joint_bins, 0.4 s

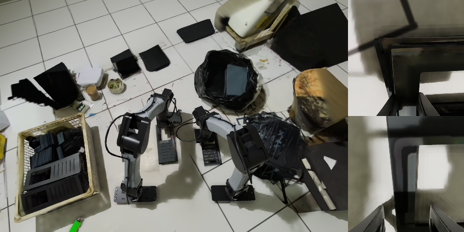R joints 24 102 58 -46 0 21, 266 -113 14, -1 0 -100, 5 -100 0, 44. L joints -20 119 85 -58 0 65, 356 102 32, -2 1 -100, -100 -9 2, 19. Camera -85 28 963, 47 1 -88, -1 -100 -2

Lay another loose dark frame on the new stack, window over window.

128 129 129 127 128 127 18 128 128 128 128 128 128 117
